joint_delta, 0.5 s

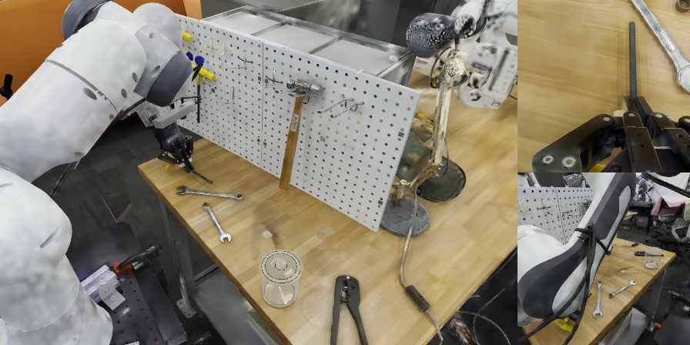R joints 25 65 41 -87 -67 98 -19, 410 420 26, 22 -56 -80, -94 -33 -2, 7. Camera 114 -449 756, 41 65 -64, 84 -54 0

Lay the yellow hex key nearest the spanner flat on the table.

R509512499522504485481493
